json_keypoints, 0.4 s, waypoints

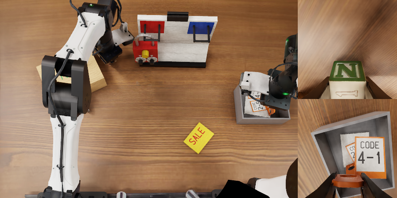R 280 -307 131, 4 3 -100, 96 -27 3, 26. L 475 163 23, 0 0 -100, -78 -63 0, 29. Camera 12 24 910, 33 0 -94, -2 -100 -1
{"right": {"points": [274.3, -311.2, 250.5, 257.6, -300.8, 130.0, 301.5, -313.3, 131.5]}, "left": {"points": [474.5, 162.2, 143.1, 455.3, 147.3, 23.0, 493.7, 178.3, 23.2]}}

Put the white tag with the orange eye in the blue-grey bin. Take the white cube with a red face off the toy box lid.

{"right": {"points": [274.4, -324.4, 252.4, 259.2, -319.4, 132.3, 291.1, -328.5, 132.5]}, "left": {"points": [474.5, 162.2, 143.2, 459.7, 150.8, 23.2, 489.4, 174.8, 23.3]}}
